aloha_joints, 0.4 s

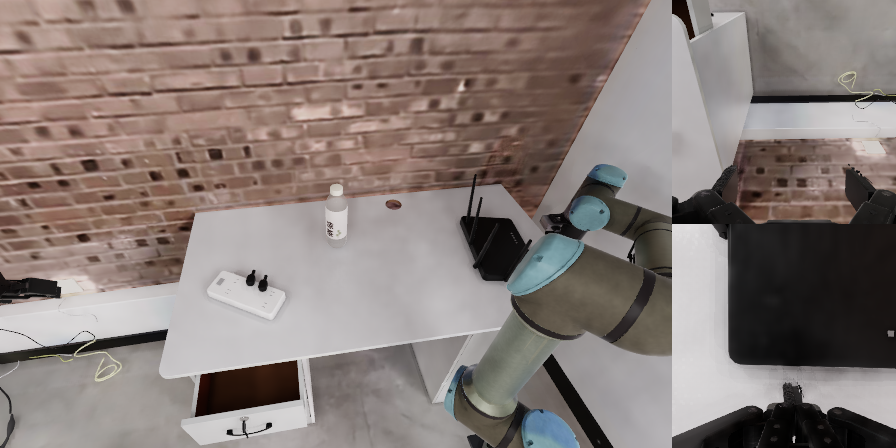R joints 41 -84 98 -102 -88 50, 443 -769 34, 0 6 -100, 99 -15 -1, 1. L joints 71 -126 111 -103 -82 -15, 376 529 241, 48 -2 -88, 2 100 -1, 88. Camera -117 -16 817, 72 -12 -69, -16 -99 0
[1.247, -2.207, 1.937, -1.798, -1.438, -0.255, 1.00, 0.712, -1.466, 1.718, -1.788, -1.538, 0.872, 0.01]

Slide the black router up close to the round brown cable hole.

[1.247, -2.207, 1.937, -1.798, -1.438, -0.255, 1.00, 0.728, -1.466, 1.769, -1.842, -1.538, 0.892, 0.00]
